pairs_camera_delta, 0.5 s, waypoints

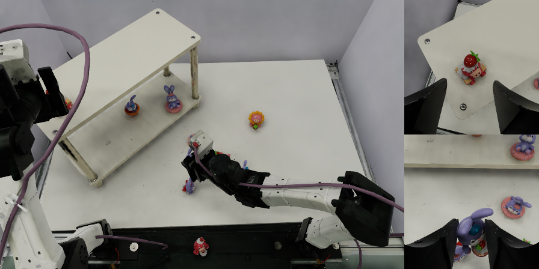R -38 74 891, -68 -42 60, 70 -62 35, 35. L -350 -79 652, -21 -54 82, 97 -20 11, 64. Camera 952, 0 -51 -86

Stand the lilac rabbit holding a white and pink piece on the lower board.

R: position x=-104 y=-121 z=+86 rotation rx=+0.4 ry=-6.3 rz=-1.7 grip=-35 | L: position x=-1 y=-1 z=+2 rotation rx=-0.5 ry=+0.1 rz=-0.1
